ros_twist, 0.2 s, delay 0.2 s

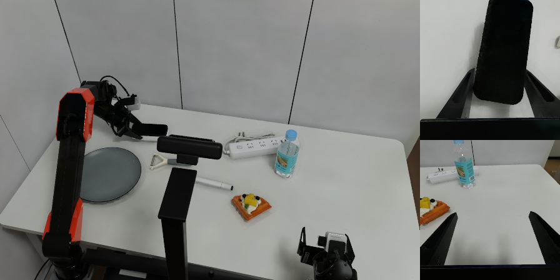R 125 -326 118, 99 3 -13, 2 -100 -3, 94. L 470 293 25, 21 -69 -70, -95 -30 1, 61. Camera -412 -166 945, 69 16 -71, 22 -98 -1

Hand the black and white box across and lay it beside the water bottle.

right_twist: {linear: {x: 0.024, y: 0.045, z: 0.014}, angular: {x: -0.11, y: 0.17, z: 0.33}}
right_gripper: {position: 0.094}
left_twist: {linear: {x: -0.034, y: -0.048, z: 0.084}, angular: {x: 0.00, y: -0.04, z: -0.03}}
left_gripper: {position: 0.020}
